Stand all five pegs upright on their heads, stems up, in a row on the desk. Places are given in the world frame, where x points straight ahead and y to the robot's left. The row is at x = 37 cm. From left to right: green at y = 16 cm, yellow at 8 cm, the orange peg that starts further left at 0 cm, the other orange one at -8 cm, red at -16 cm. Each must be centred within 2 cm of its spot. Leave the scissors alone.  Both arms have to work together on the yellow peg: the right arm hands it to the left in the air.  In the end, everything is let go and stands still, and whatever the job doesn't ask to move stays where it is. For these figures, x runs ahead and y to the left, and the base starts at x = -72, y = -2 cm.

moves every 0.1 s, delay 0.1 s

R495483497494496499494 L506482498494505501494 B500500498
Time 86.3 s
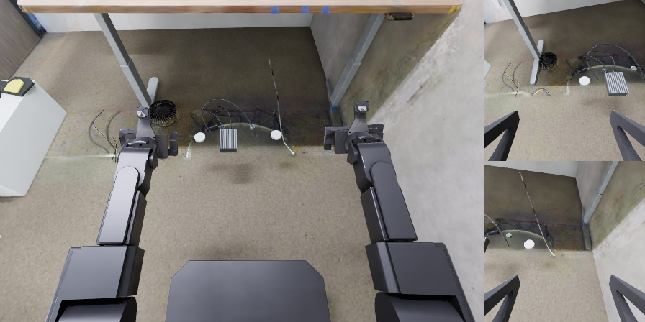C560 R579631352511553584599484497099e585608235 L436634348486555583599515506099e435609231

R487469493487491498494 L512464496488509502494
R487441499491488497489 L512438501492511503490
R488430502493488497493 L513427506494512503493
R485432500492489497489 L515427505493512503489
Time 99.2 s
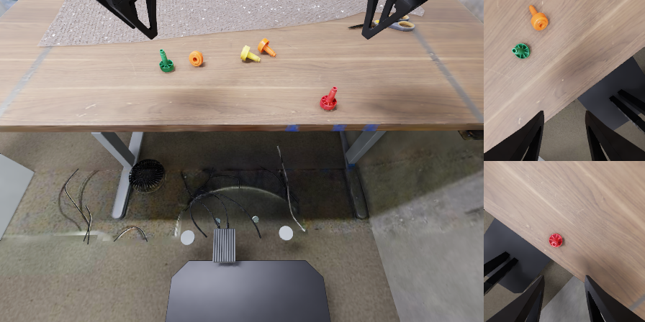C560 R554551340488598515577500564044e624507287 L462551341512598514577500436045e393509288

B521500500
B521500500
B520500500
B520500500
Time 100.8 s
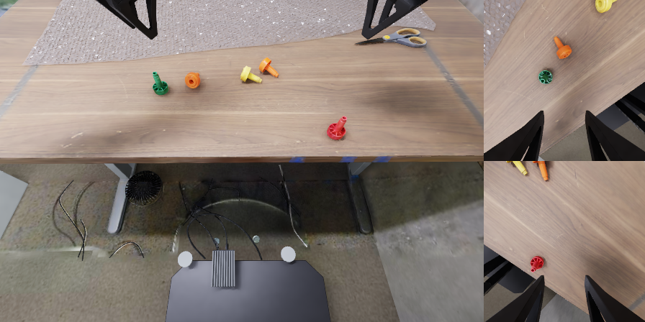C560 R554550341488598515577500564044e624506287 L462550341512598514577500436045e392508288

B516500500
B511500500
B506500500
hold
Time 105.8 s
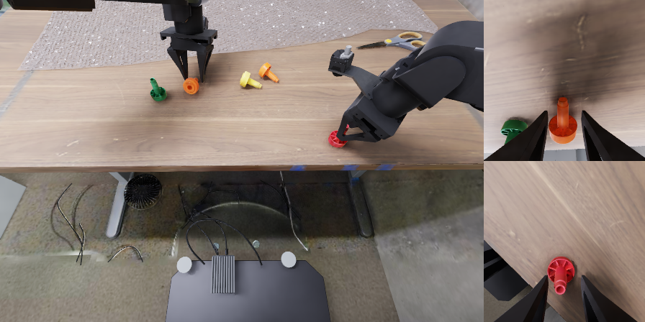C560 R548582313480596519565499576036e627512280 L472587353496595468599500486036e434505311

R496507500 L498508497
R496507500 L498508496
R497505500 L498508496
R499502501 L498508496
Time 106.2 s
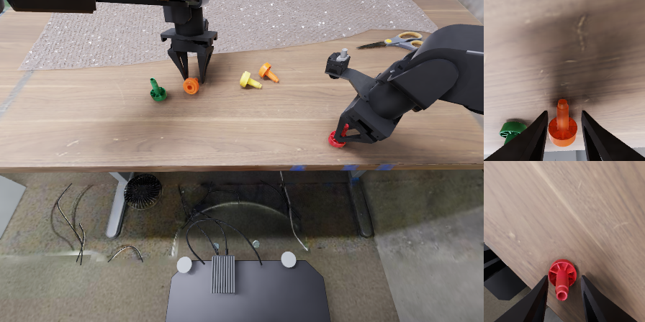C560 R547584313480596518564500576036e627513281 L472587353496595468599499486036e434506311

L498507497
L498507497
L498505498
R499500500500500500464 L498502499
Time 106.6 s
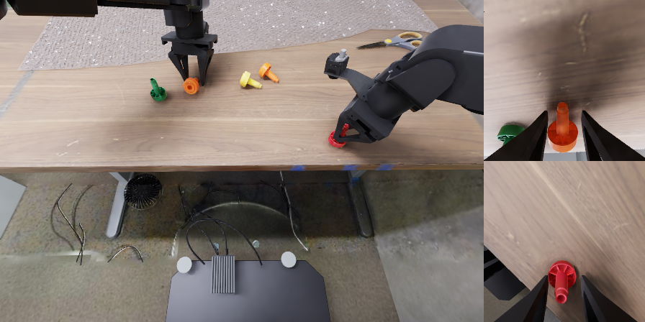C560 R547584313480596517564500576036e626513281 L472589352496594468599500486036e434507311

R500499500500500500464 L498501500
R500488500500500500479 L499500499500500500464
R500479500500500500493 L500500499500500500464
R499474501501500500493 L500499500500500500480
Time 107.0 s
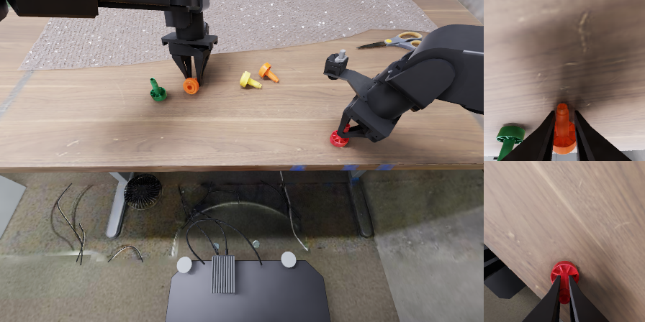C560 R547583312481597515565501576008e626512281 L472589352496594468599500485008e434507311

R499478503503500501493e504496494 L499499500500500500493
R499488499e504501495 L499493500500500500493
R499495497 L499489500500500500493
R500498495 L499487501
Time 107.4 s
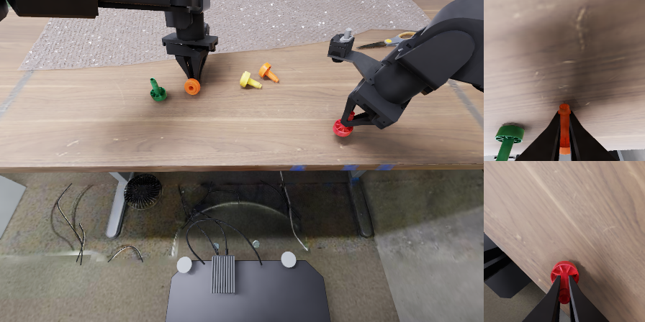C560 R546578314480597517565499576008e627511281 L472589351495594466599499484008e434506311

R500498496 L499484504
R500498497 L498484504
R501498499 L498485503
R502498500 L498486502
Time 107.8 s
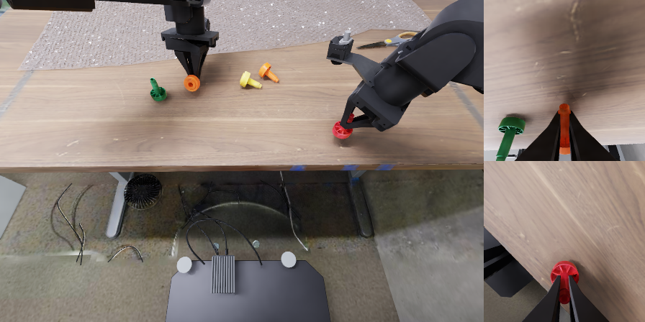C560 R546577313480597517564500577008e627511280 L473585351495594467599500484008e434505311

R502499500 L497485503
L497488503
L497491503
L497493502
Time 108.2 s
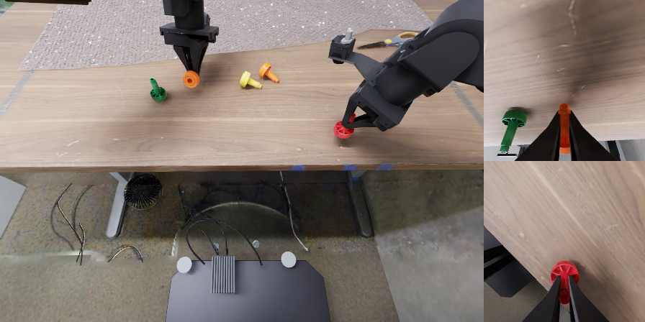C560 R546577313480596517564500577008e627511280 L473583351494594467599500484008e434503311

L497493503
L498494503
L500497502
hold
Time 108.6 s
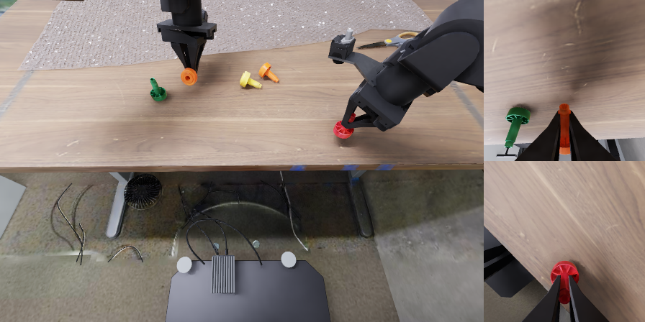C560 R546577313480596517564500577008e627511280 L472582352495594468599500484008e432502310

hold
R498495502 L503494497507502497493
R495490503 L506488494515504493493
R486491507 L512484482517506491493
R479494511 L517487475516507492493
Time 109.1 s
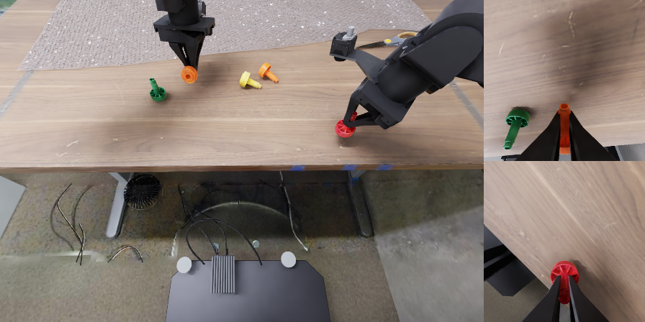C560 R546575314481597518566499575008e626511281 L472578352501599486599497484008e425500307

R474501511 L523493468515510492493
R476505513 L524495468515510492493e472515490
R482510513 L522496469515509492493e473522491
R484513510 L523504467514508490493
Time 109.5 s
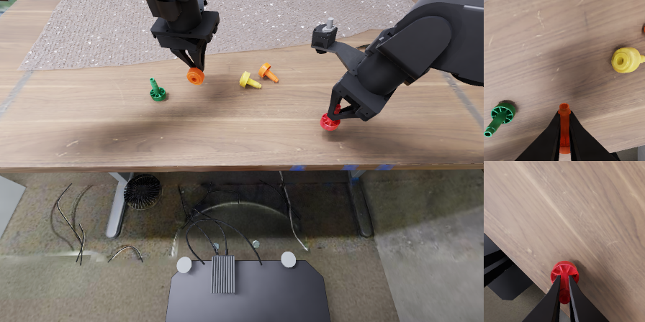C560 R538575317480596518564499576008e621511287 L480573344512599512596491474008e414501303

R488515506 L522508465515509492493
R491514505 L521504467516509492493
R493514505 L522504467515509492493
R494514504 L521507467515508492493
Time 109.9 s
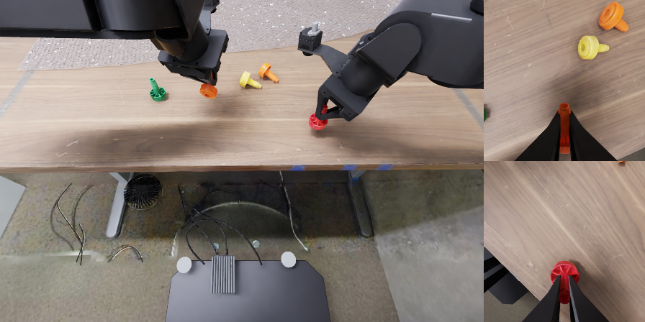C560 R535578318479596518565500576008e618513290 L487574335524591535593489464008e408510301

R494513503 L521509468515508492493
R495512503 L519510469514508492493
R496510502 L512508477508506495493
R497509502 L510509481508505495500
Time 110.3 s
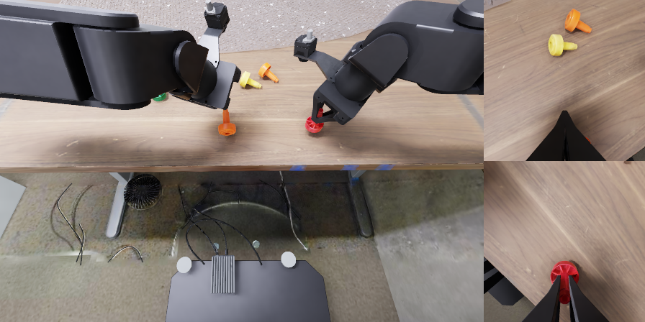C560 R535581319479596518565500576008e617514291 L494575326537577552588489454000e407521301

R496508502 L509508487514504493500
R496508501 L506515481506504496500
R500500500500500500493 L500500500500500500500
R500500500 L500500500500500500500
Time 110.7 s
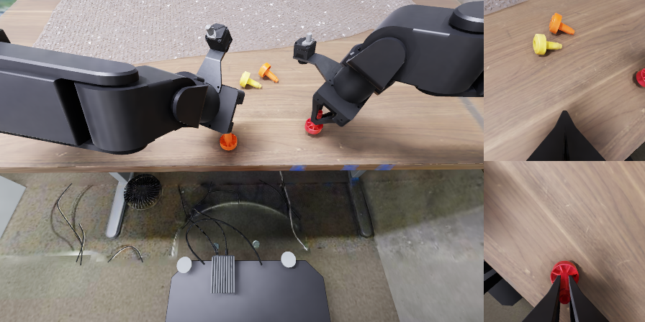C560 R535581319479596518565500576008e617515292 L495578323541572557586489451000e407526301

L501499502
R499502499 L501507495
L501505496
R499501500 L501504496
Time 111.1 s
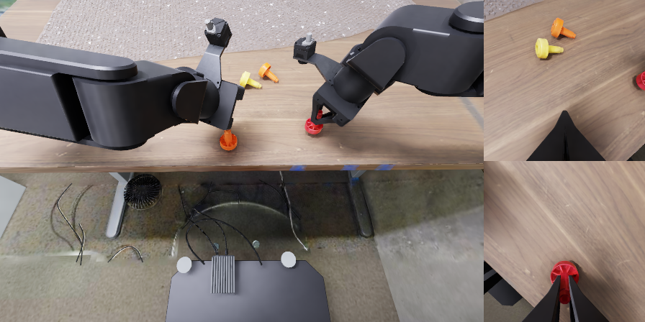C560 R535581319480596518565500576008e617515292 L495576324541570559587490451000e407525301

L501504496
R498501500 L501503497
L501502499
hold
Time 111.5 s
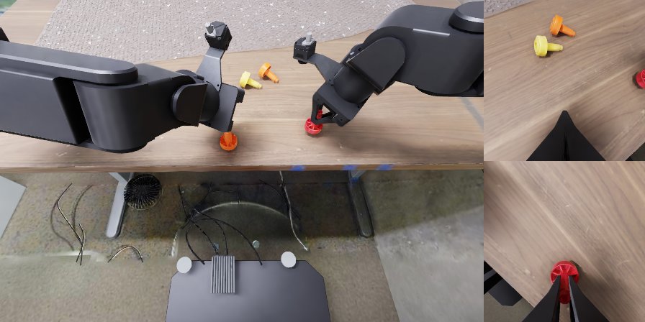C560 R535581319479596518565500576008e617515292 L496577324541570558587489451000e406525300

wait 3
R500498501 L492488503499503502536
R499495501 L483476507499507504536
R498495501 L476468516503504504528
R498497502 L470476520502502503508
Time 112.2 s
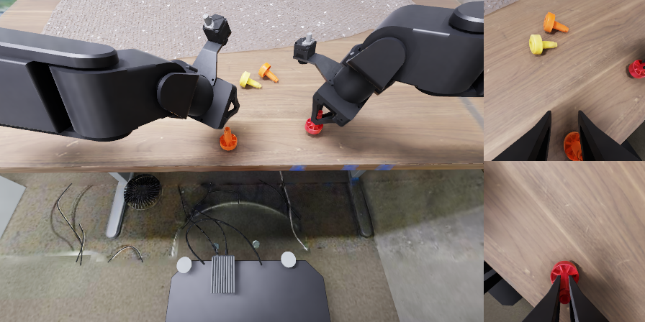C560 R535581319480596518565500576008e617515292 L491570324544572554583492444035e401518296

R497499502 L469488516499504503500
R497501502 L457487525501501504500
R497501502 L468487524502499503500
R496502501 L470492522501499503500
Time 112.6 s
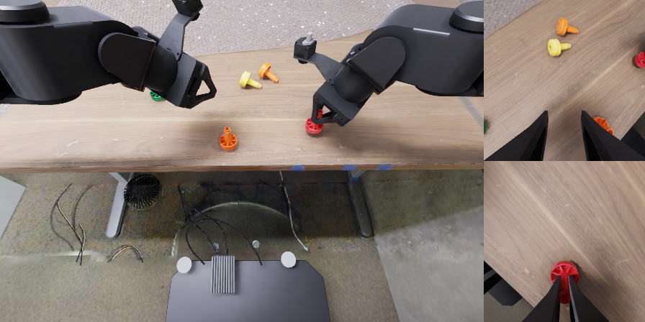C560 R535581319480596518565500576008e616514292 L480567328545575549579493438036e390509286

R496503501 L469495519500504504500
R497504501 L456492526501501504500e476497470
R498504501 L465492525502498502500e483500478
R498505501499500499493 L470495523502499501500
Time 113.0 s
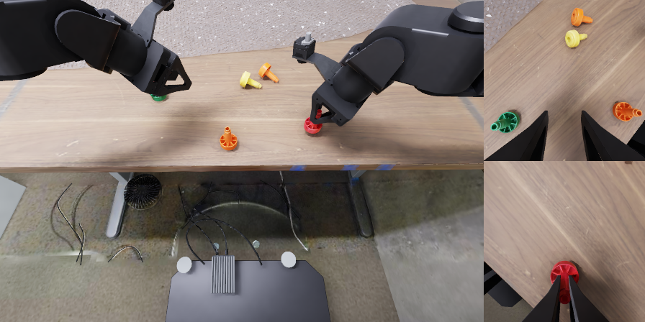C560 R534581319479596518565499576008e616515292 L469567333544578544574496433036e383507278

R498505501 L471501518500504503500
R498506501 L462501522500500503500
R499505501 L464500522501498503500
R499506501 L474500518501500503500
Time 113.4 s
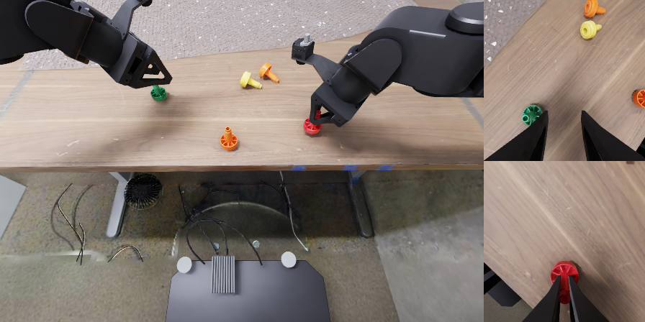C560 R534582319480596518565499576008e616515292 L461569336546580539568497427036e380507273

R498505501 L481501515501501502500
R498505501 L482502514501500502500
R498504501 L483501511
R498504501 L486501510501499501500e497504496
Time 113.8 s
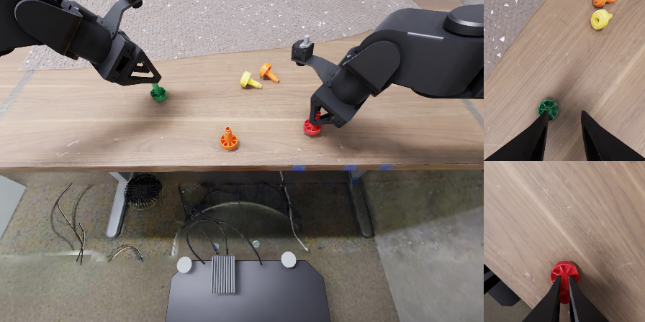C560 R534583319480596518565499576008e616515292 L456571339545581537565499424036e379508272

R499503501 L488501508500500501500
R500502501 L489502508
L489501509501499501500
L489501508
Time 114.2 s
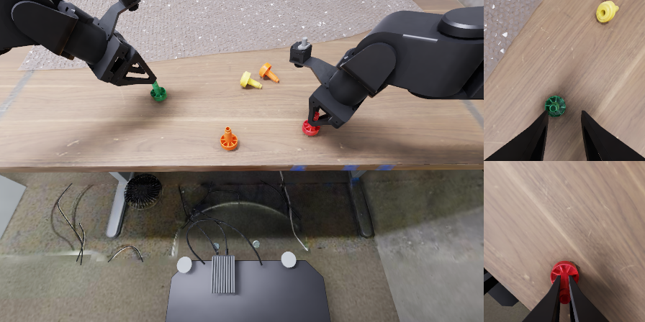C560 R534583319480596518565500576008e615515293 L454572340545582536563500422036e379508272

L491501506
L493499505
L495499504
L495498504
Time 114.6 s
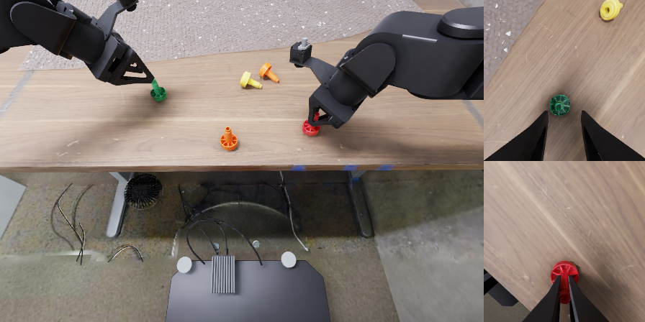C560 R534583319480596518565500576008e615515293 L453573341544582536563500423036e379508271

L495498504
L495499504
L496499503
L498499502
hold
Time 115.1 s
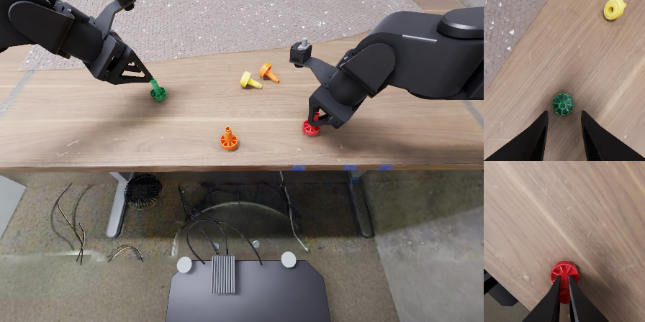C560 R534583319480596518565500576008e615515293 L451573341544582537564500423036e379508271

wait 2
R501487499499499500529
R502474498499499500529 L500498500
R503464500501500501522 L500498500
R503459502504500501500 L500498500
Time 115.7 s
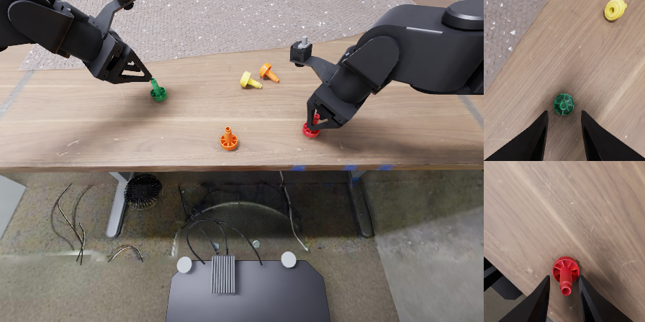C560 R534578319481597515564501576035e616513292 L451573342544582537564500424036e378508271

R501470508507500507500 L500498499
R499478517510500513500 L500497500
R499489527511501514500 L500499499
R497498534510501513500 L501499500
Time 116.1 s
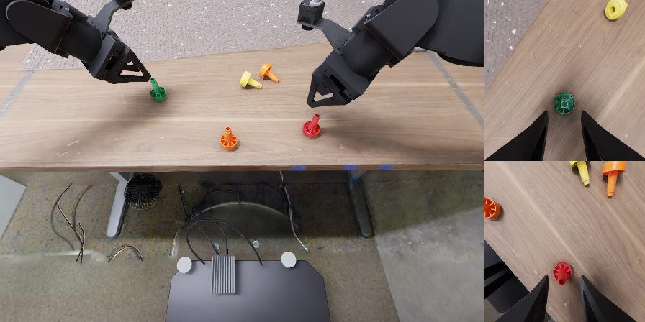C560 R530569324466590526561500579035e619511289 L451573342544582537565500424036e378508271

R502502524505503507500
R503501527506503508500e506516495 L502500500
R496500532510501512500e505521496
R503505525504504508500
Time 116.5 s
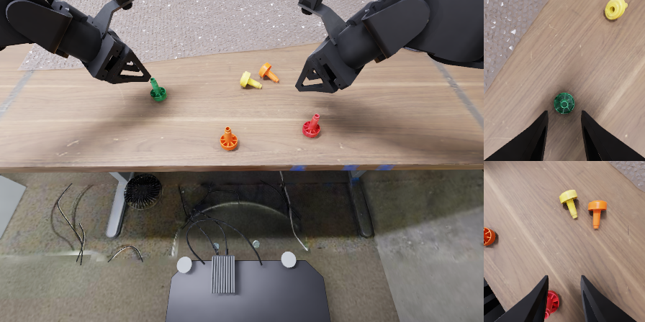C560 R526570335452580536560500580035e620517289 L451573342544582537565500424036e378508271

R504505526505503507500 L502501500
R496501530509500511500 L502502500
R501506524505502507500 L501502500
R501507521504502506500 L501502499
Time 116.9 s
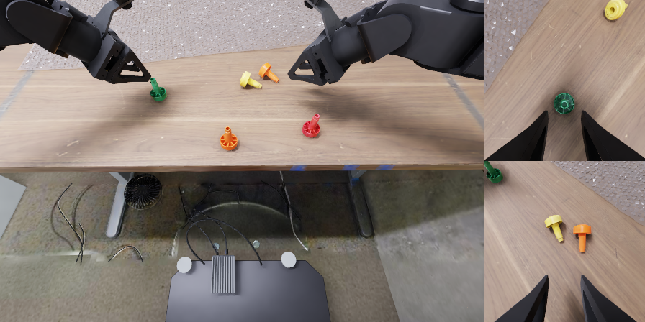C560 R526573344445572542562501579035e620523289 L451572342544582537565500424036e378508271

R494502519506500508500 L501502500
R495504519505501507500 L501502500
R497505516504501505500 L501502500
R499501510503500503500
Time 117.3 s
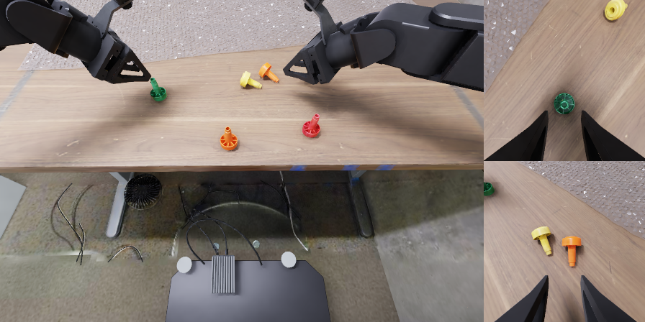C560 R524575351438563547561500579035e619526289 L451572342544582537565500424036e378508271

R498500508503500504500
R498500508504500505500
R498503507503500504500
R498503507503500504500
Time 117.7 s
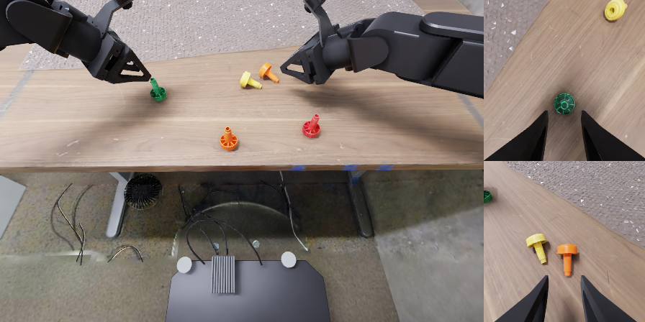C560 R523576353435558549560500580035e618529290 L451572342544582537565500424036e378508271

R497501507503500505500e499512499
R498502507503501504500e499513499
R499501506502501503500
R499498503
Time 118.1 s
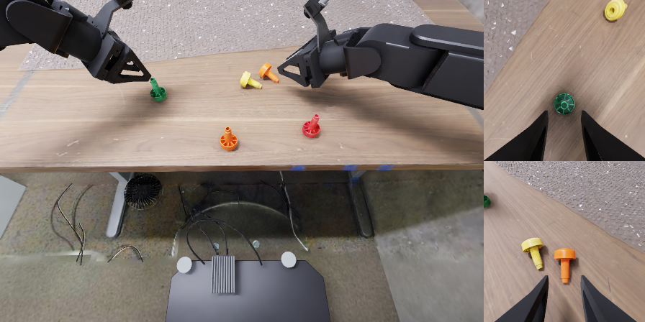C560 R522578355432553551560500580035e618533289 L451572342544582537565500424036e378508271

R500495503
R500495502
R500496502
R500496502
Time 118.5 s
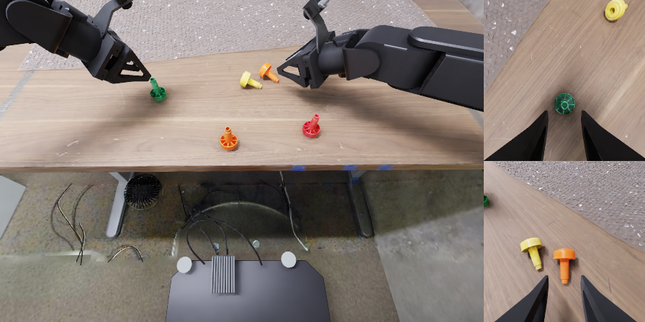C560 R522578355432552551560500580035e617533290 L451572342544582537565500424036e378508271

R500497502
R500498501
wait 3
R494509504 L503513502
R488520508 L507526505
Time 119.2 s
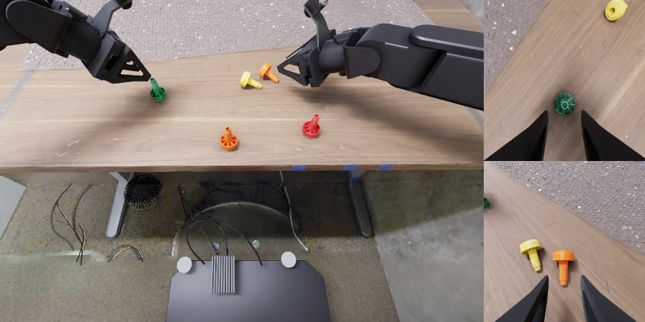C560 R521577356432551552561500580035e616534290 L451573343544581539565501424036e379509272

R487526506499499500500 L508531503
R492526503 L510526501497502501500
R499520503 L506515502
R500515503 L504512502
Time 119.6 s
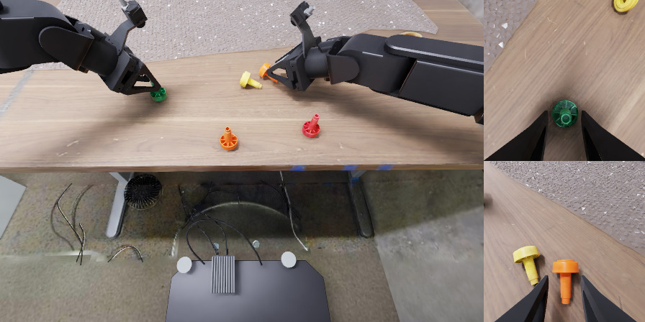C560 R517583359431550552560500580035e612537293 L453581344544581538565500424036e381512275

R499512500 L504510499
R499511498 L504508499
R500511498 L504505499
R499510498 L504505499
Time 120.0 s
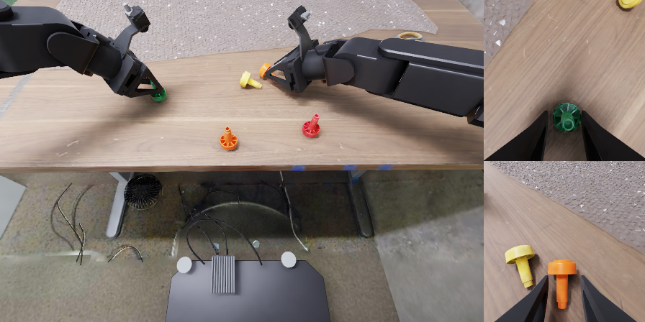C560 R516585360431550552560500580035e611538294 L453583345544582538565500424036e381513276

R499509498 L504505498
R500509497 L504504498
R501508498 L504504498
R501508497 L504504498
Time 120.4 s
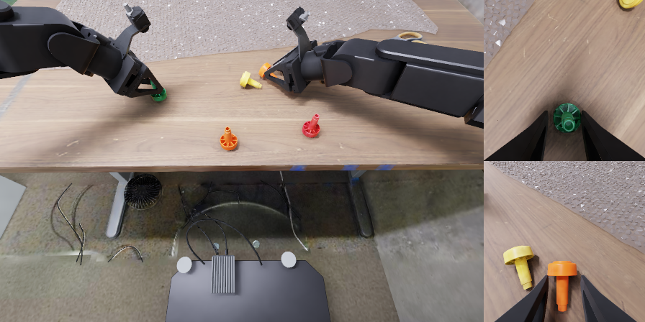C560 R516585360431550552560500580035e611538294 L453583345544582537565500424036e381513276

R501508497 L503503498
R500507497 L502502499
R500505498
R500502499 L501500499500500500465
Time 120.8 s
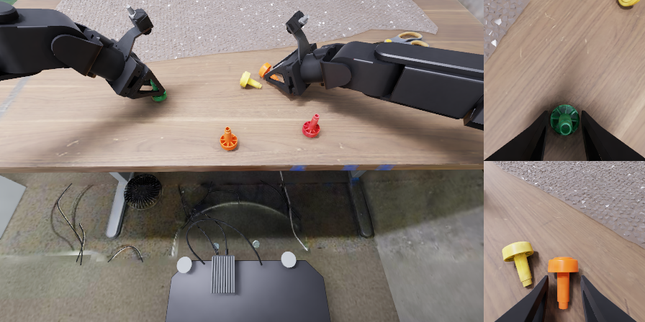C560 R516587360431551551560500580035e611538294 L454584344544582537564500423036e382513277

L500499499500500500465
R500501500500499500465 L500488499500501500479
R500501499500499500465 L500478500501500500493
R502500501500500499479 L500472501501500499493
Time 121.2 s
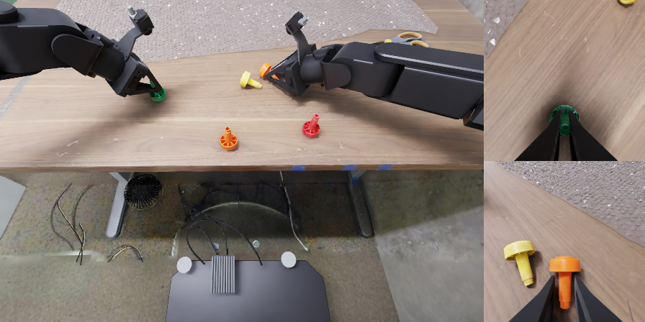C560 R516587359430551551559500581008e611539294 L454583344543583535564500423009e382513277

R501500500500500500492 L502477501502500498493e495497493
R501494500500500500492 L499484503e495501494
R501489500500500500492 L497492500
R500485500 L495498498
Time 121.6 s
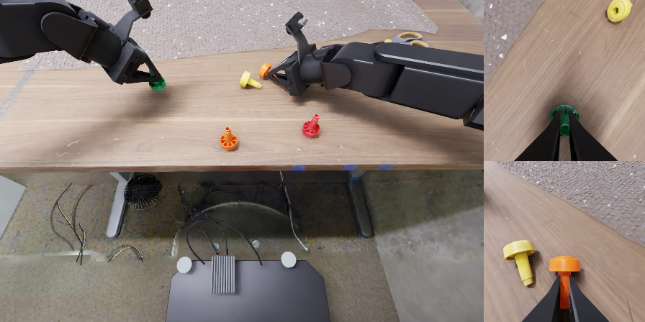C560 R516587360431552551559500580008e611538294 L456578345544582536563500423009e382511276

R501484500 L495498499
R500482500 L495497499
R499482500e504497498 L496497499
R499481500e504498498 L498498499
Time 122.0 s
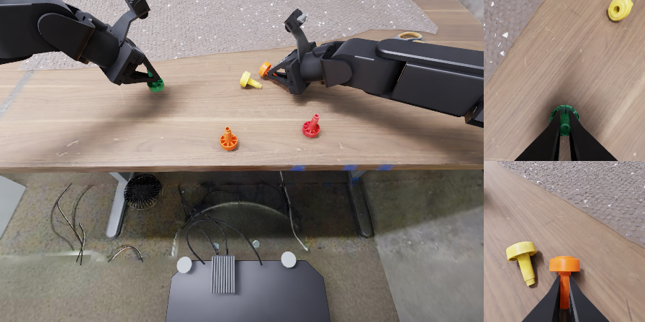C560 R516585359432553550559500581008e611538294 L454577344544582537564500423009e381512275

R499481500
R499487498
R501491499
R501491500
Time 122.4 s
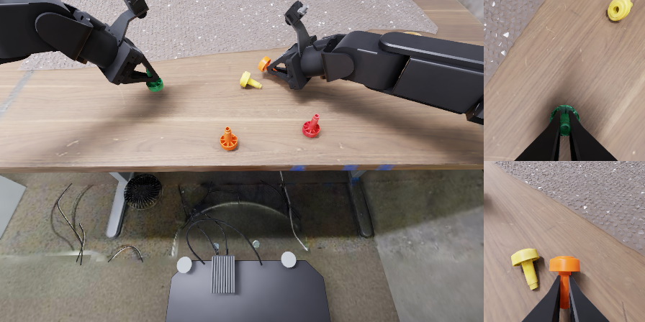C560 R515583359431552550559500581008e611538294 L454577344544582537564500423009e381512275

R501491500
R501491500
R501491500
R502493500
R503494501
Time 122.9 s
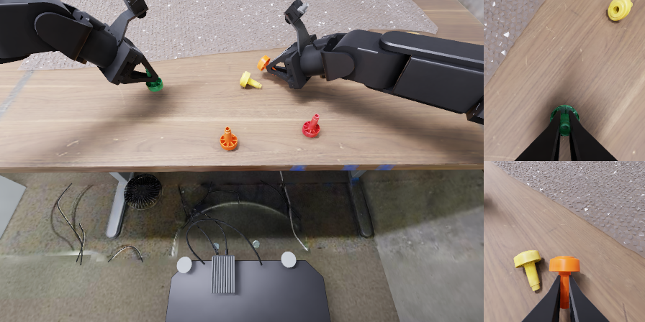C560 R515581359430552550559500581008e611537294 L454577344544582537564500423009e381512275

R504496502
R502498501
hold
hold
